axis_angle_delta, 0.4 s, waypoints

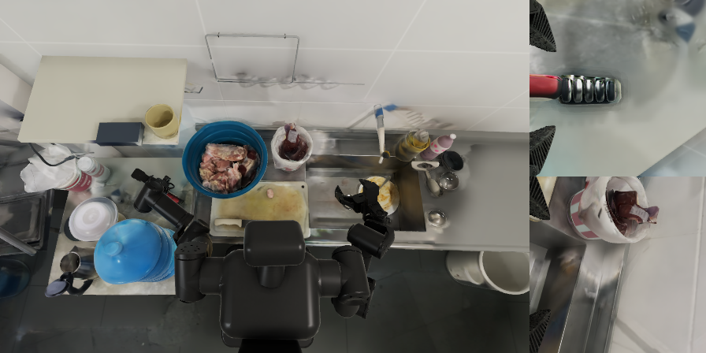R 375 -327 369, 78 23 -58, 29 -96 1, 95. L 390 567 99, 15 31 -94, 89 -46 -1, 83. Camera 41 12 1506, 29 1 -96, 1 -100 0

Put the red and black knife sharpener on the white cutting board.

left position: 1.2 2.5 -7.9; rotation: 0.16 -0.67 -0.72 1.4; gripper: 8.0
